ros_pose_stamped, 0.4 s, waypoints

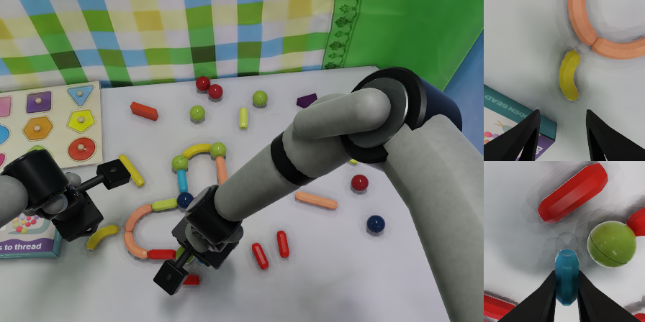R 274 77 30, 0 0 -100, 69 72 0, 17. L 333 294 86, 1 0 -100, -85 -53 -1, 39. Camera 43 40 830, 46 -5 -89, -11 -99 0
right_pose: {position: {x: 0.2737, y: 0.0774, z: 0.0296}, orientation: {x: 0.372, y: 0.928, z: 0.000, w: 0.001}}
right_gripper: {position: 0.0175}
left_pose: {position: {x: 0.3333, y: 0.2937, z: 0.0859}, orientation: {x: -0.875, y: 0.483, z: -0.004, w: 0.003}}
left_gripper: {position: 0.0395}

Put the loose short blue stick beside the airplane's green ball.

right_pose: {position: {x: 0.2698, y: 0.0805, z: 0.0165}, orientation: {x: 0.368, y: 0.930, z: 0.005, w: 0.000}}
right_gripper: {position: 0.0106}
left_pose: {position: {x: 0.3322, y: 0.2917, z: 0.0812}, orientation: {x: -0.872, y: 0.489, z: -0.005, w: 0.001}}
left_gripper: {position: 0.0408}
